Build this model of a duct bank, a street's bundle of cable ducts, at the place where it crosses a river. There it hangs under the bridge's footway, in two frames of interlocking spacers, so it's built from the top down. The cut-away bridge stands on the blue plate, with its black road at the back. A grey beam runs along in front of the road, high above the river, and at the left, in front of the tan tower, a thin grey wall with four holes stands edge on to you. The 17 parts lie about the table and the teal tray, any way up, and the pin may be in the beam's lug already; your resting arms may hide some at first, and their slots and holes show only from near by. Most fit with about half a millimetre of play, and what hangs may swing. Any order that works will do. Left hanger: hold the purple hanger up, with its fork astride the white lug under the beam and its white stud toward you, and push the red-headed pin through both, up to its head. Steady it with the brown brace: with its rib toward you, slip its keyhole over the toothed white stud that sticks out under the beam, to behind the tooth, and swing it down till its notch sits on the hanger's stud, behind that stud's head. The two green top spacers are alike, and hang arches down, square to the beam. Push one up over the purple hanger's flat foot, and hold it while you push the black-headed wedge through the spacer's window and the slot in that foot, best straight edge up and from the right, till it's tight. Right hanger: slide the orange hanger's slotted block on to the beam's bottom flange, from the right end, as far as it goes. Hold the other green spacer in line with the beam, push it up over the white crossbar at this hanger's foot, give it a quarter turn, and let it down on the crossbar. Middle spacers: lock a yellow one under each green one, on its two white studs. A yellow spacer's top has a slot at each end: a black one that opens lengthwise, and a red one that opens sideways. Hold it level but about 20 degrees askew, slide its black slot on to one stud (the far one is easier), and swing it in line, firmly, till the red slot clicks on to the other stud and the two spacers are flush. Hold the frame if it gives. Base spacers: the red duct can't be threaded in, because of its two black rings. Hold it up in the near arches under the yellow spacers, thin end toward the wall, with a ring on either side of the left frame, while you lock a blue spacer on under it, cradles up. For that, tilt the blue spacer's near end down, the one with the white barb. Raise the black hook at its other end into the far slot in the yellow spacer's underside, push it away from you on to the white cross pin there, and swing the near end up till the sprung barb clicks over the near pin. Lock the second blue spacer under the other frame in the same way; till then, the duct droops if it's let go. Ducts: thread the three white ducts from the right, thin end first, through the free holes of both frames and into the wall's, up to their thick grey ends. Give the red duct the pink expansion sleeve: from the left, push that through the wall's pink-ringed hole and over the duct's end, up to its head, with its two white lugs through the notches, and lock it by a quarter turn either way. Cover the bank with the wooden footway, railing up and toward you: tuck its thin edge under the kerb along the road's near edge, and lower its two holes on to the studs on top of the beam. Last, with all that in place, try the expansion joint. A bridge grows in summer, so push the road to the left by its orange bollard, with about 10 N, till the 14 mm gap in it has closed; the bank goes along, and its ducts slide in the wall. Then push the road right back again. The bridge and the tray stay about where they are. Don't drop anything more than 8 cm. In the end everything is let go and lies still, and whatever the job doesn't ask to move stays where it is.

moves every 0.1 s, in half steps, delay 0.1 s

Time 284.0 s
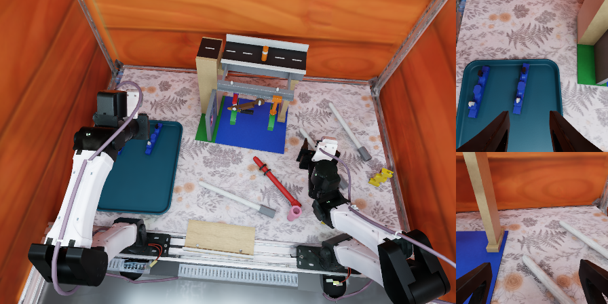C563 R578698360517518597599499483071 L439677363505572569600500493034

R681598433447534492500
R681576433451528490500
R664564422455522492500
R646550416461518493500
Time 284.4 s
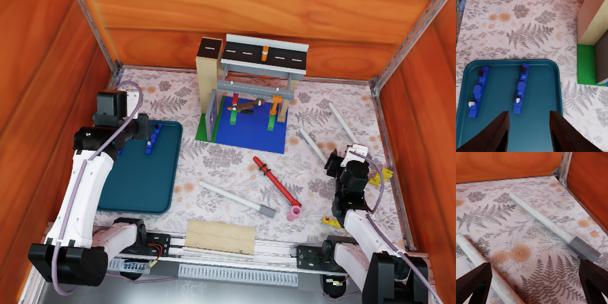C563 R608709353533536587594494466071 L439677363505572569600500493034

R626538426474512496500
R617538434484510499500
R620556442496508506500
R628568445511506511500
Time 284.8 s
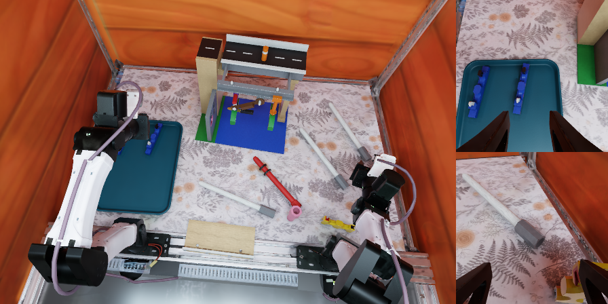C563 R629712344539542582592491461071 L439677363505572569600500493034

R610566443513508511500
R574574442507506515500
R516570453499502518500
R499540466499502512500
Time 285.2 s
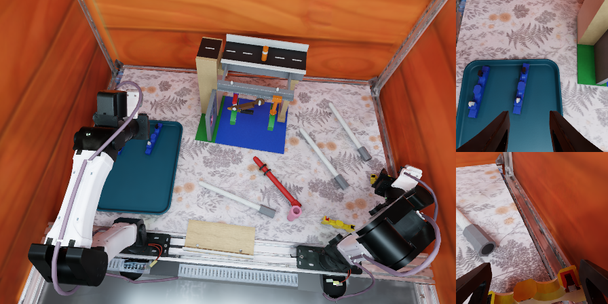C563 R646718340538537585592498460071 L439677363505572569600500493034

R507520465498510504500
R513522463494516502500
R517528459492518505500
R519530456490520505500
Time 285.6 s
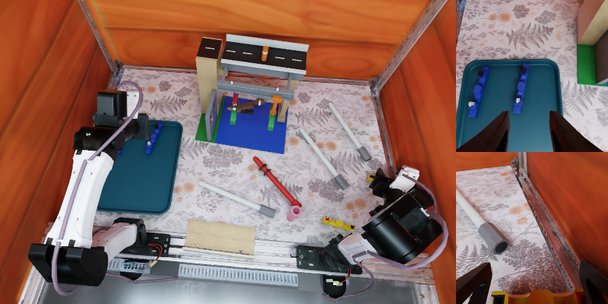C563 R644718341533534588594500465071 L439677363505572569600500493034

R515528463490518505500
R510520477492514503500
R509512485494510500500
R507508489496506500500
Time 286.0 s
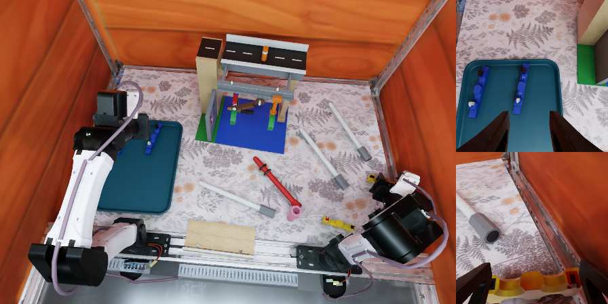C563 R645721337536537585592501460071 L439677363505572569600500493034

R505504494
R502504496
R498502500
hold
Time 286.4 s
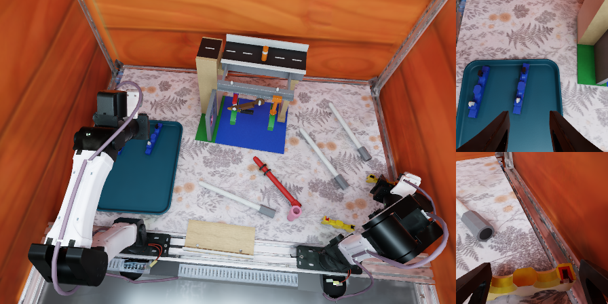C563 R646722336539538584591500458071 L439677363505572569600500493034

hold
hold
hold
hold
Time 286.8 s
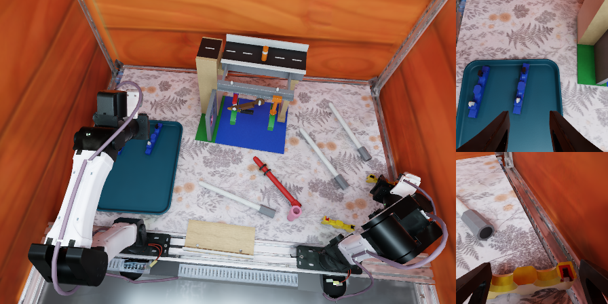C563 R646722336539538584591500458071 L439677363505572569600500493034

hold
R494486496496496494487
R489474493489492489487
R466470477472484478488
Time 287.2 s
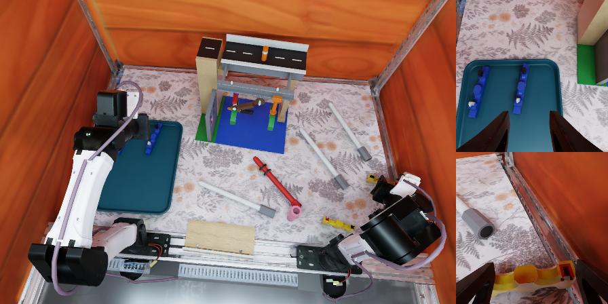C563 R646722336538539584591500458066 L439677363505572569600500493034

R447476460456476472495
R451494466446474474500
R462514479442472481500
R484544495433472491500
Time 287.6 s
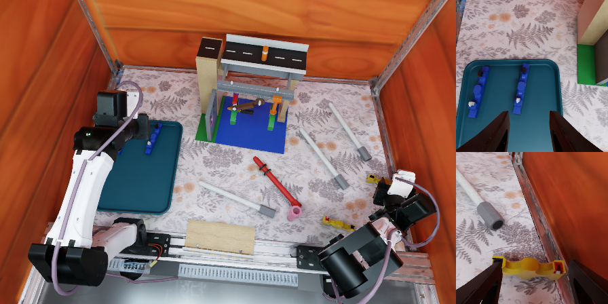C563 R640713331539542582592479468054 L439677363505572569600500493034

R496556504429470494500
R509548511425466488500
R513538513422462482500
R513530511424456478500
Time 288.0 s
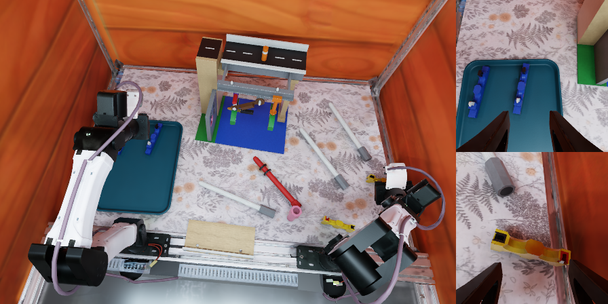C563 R640719333530567568593465493054 L439677363505572569600500493034

R511528507424454478500
R506530500422450480500
R502528498422448480500
R500522496422444482500
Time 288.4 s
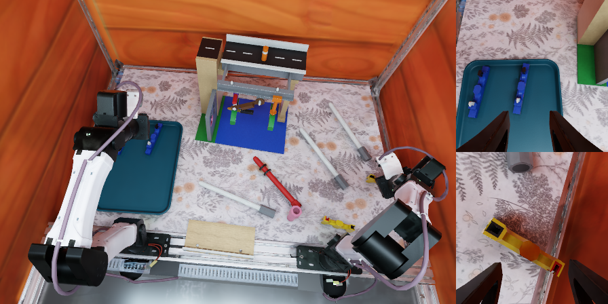C563 R643721336526584547586457528054 L439677363505572569600500493034

R497520492424442484500
R495516488425442488500
R495516486425440490500
R491514487425440492500
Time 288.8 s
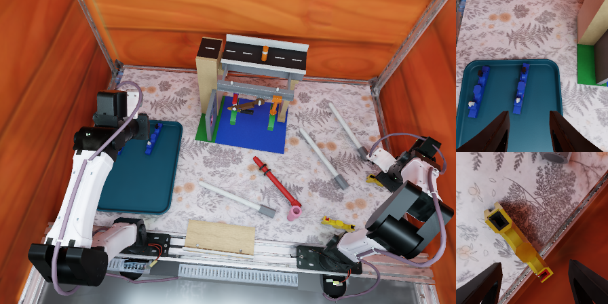C563 R644722339525594525569465564054 L439677363505572569600500493034

R489512487427440494500
R487512485436446497500
R489512483444452499500
R490512481456464502500
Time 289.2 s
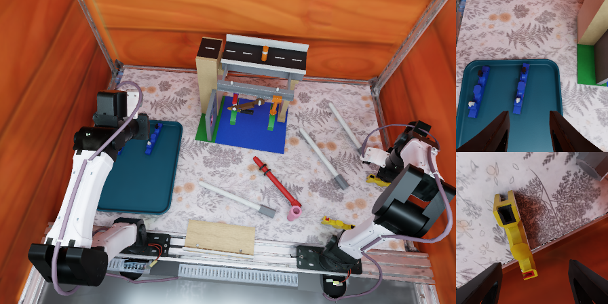C563 R643722341526596506545482587054 L439677363505572569600500493034

R489512483464474503500
R491510487474484504500
R491510489480490504500
R491510491484494503500
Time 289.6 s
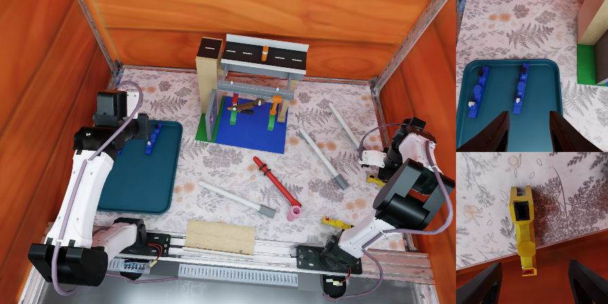C563 R643723340527596498534492594054 L439677363505572569600500493034

R491510493486496503500
R491510493486496505500
R491508493488498505500
R495504492492498503500
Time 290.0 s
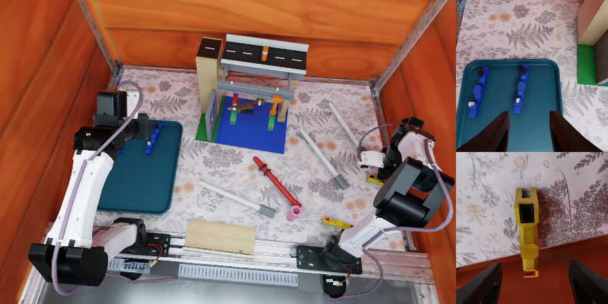C563 R643724340526596495533496594054 L439677363505572569600500493034

R496500494
hold
hold
hold
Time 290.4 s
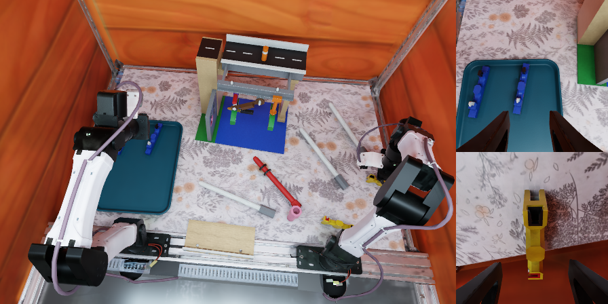C563 R642724339525596492532500595054 L439677363505572569600500493034

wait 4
R502514504504502502500
R502528506508502505500
R504542506506502505500
R504552504506502505500
R502554500504502506500
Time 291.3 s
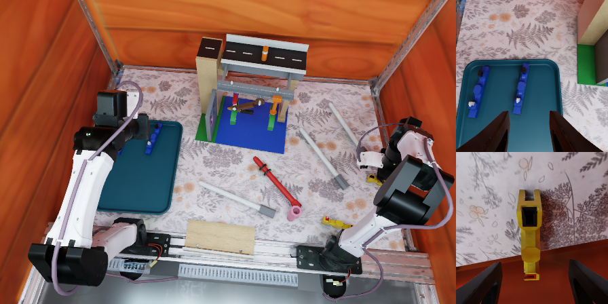C563 R643725340526596493531498595054 L439677363505572569600500493034

R504548496502502506500
R506542496504502504500
R505538494
R505538492
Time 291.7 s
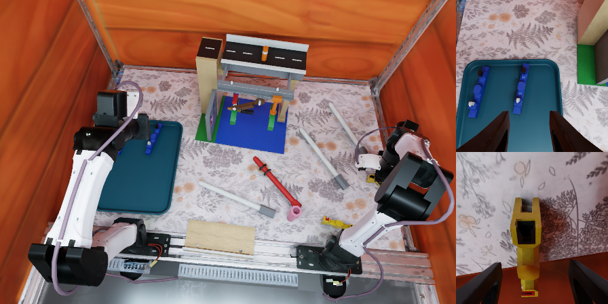C563 R643730340526596493531499595054 L439677363505572569600500493034

R505536492502502504500
R505538492
R505536490500502504500
R505534490
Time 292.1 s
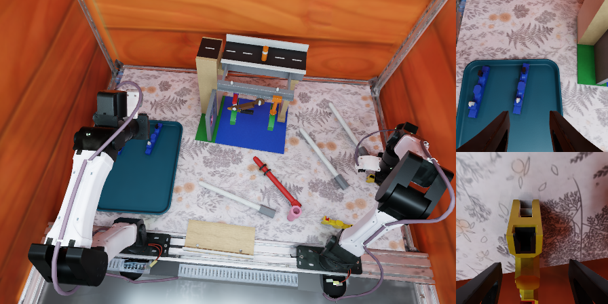C563 R644732340526596493531499595054 L439677363505572569600500493034

R503528490
R501524490
R499522488
R497522488
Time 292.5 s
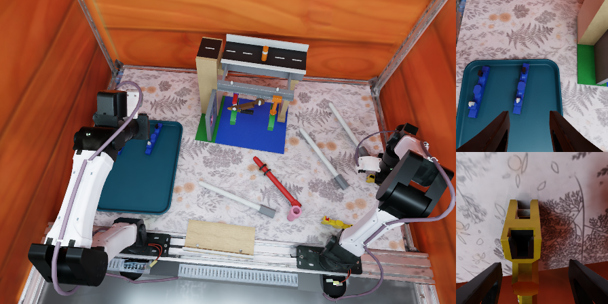C563 R645733340526596493531499595054 L439677363505572569600500493034

R497522488
R497518492
R498510498
R498506502
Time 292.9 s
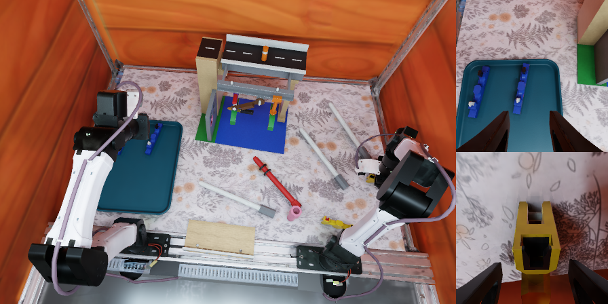C563 R645735338525596492532499595054 L439677363505572569600500493034

R498504502
hold
hold
hold
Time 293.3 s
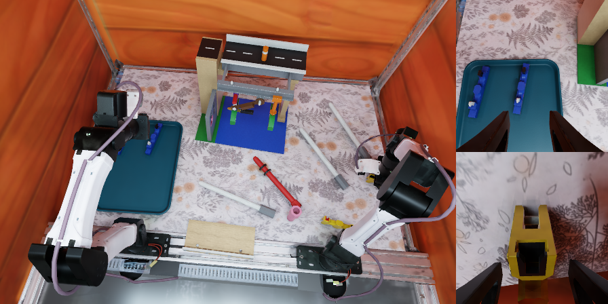C563 R645736339525597493532498595054 L439677363505572569600500493034

hold
R500500498498500500460
R498500498498500500460
R500500498498500500464
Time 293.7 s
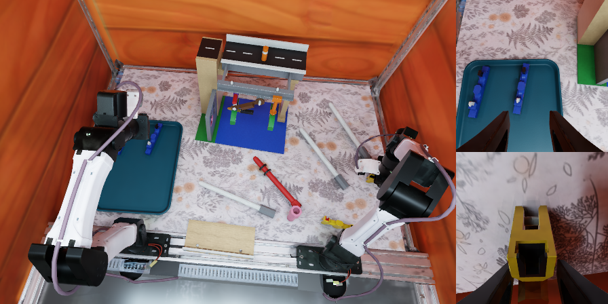C563 R645736339525597493532499595027 L439677363505572569600500493034

R500498498498500500482
R500498498498500500482
R500498498498500500482
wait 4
R498480500 L504506500504500504500
R500460500500500500490 L510512499506498505500
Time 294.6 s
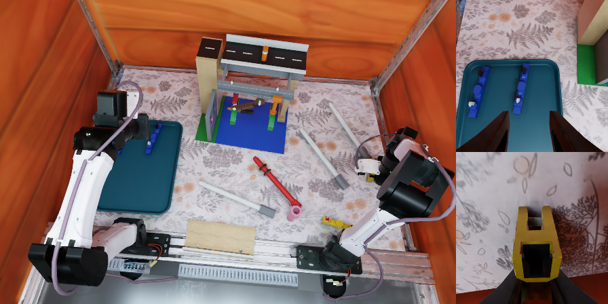C563 R645736338525597493532499595018 L439677363505572569600500493034

R500434502 L535520485510502505506
R502410506 L554520474516504505506
R494400502504506494490 L581520457522508504507
R484396497501510490490 L594522450529506506500
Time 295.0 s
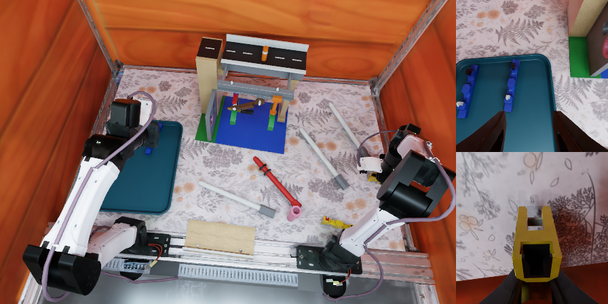C563 R644732338523597490532502595018 L445682360507572570599502488039

R450414498502524496490 L604528445531506506500
R422436498500534502490 L604530445532500503500
R385456495495550506490 L600532448535496505500
R363466489491564509490 L598534452537494505500
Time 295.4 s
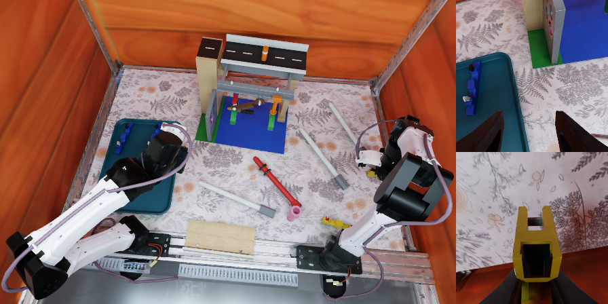C563 R639724338521597487538505592018 L467689348516565574595510471043

R347464488489576509490 L597534454537492505500
R338462485489586511490 L595534456538492503500
R334462481487590511490 L603522454538494497500
R332466480483594513490 L608512451540498493500
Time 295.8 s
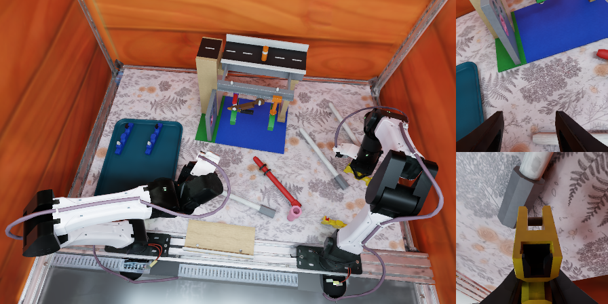C563 R618721338511596476560513579018 L488698336520556580590521462043

R330462480483594513490 L612508451539500491500
R328458482485596515490 L618508448539502491500
R326466486485596515490 L618504448537504491500
R324474488485596517490 L618502448535506491500
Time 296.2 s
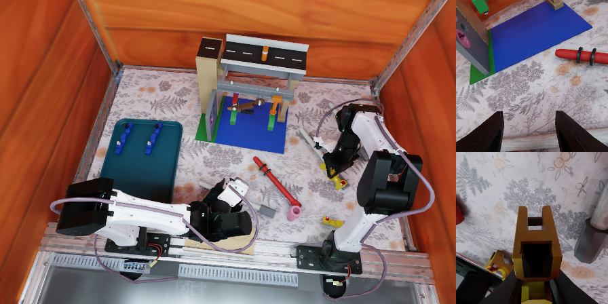C563 R590718336493594468586522545018 L509707324526543586585533458043

R323472490486594519490 L597500458531504491500
R320470488484594519490 L581496465528502494500
R325470492486592521490 L555490480522500498500
R327468498488590521490 L535486487518500501500
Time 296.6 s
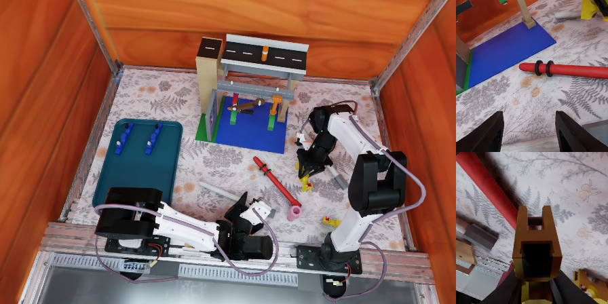C563 R564717334474590466595530507018 L525711316532533589583536457043

R350468502490582521490 L516486497514498501500
R368470509491572519490 L504488500512498503500
R402474510495556516490 L500490500508498505500
R427478512499542514490 L498492500507498507500
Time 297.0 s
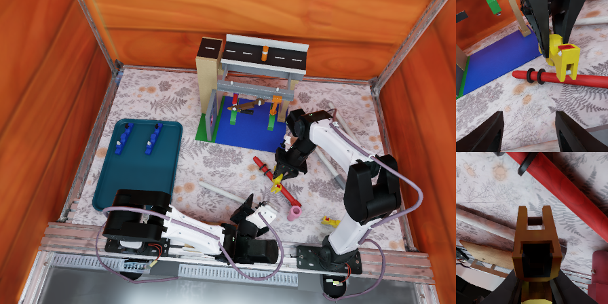C563 R543716333459586470590533472018 L528710315534530589583536457043

R455478510503528514490 L496492500507498507500
R471476508505518512490 L496494500507498507500
R478474506509512511490 L494496500507498507500
R480474506509508511490 L494496500507498507500
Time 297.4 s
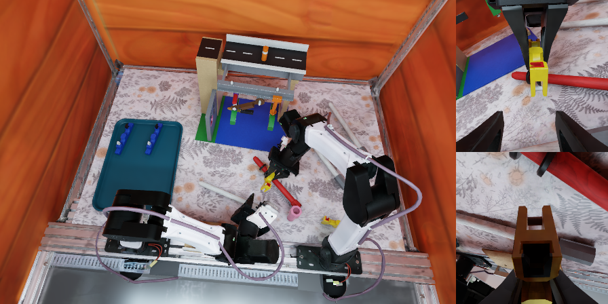C563 R538716334455585473585533459018 L529710315534529589583535457043

R482474503509504511490 L494496500507498507500
R482476501509502509490 L494496502505498508500
R486478501509502507490 L496500502504498506500
R490486501506500505490 L496502502
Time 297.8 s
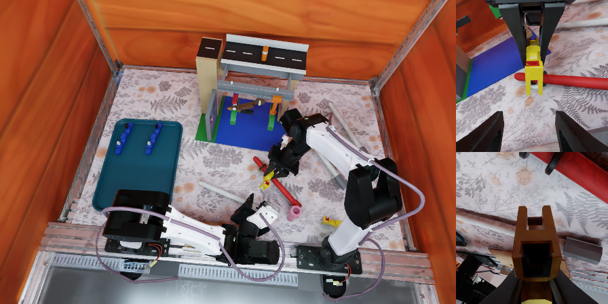C563 R537715334452585476584535458018 L529709314533528590582537458043

R494496500 L498504500
hold
R500504500
hold
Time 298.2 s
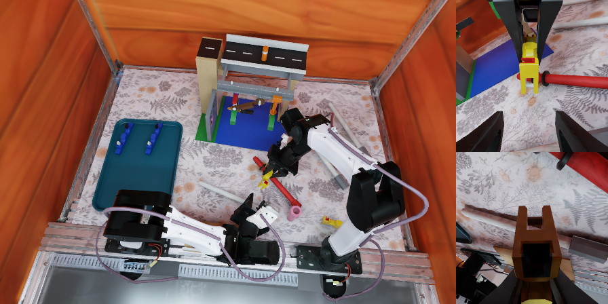C563 R536713334450584478583538459018 L528709315532528591582540459043

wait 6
L496510504496502502500
L493520509494502504500
L495520512496502504500
L499520514
L501520518
L502518520
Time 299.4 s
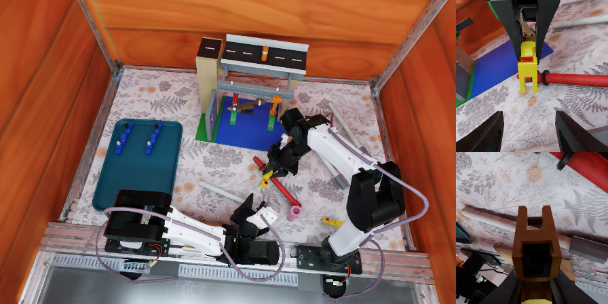C563 R536713334450584478583539459018 L528709315532528591581541459043

L504518522
L504520520496504498500
L506520520
L506520520
